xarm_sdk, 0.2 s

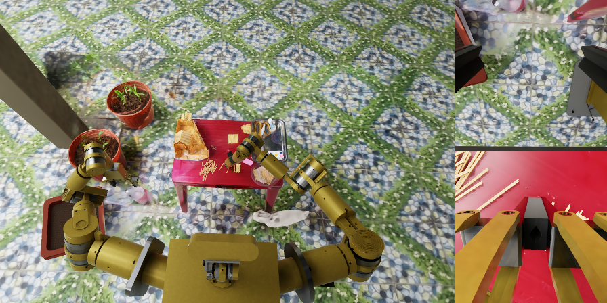R 524 -14 18, 27 15 -95, 47 -88 -1, 0. L 345 495 119, 0 2 -100, 2 -100 -2, 91. Camera -87 -4 1323, 47 0 -88, 3 -100 2
right.set_servo_cartesian([524.3, -14.4, 17.8, -179.6, -17.9, 28.1])
right.set_gripper_position(0)
left.set_servo_cartesian([345.5, 495.0, 119.5, -178.9, 0.1, 1.2])
left.set_gripper_position(850)

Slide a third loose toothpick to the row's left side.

right.set_servo_cartesian([525.1, -18.2, 16.6, -180.0, -17.5, 27.9])
right.set_gripper_position(3)
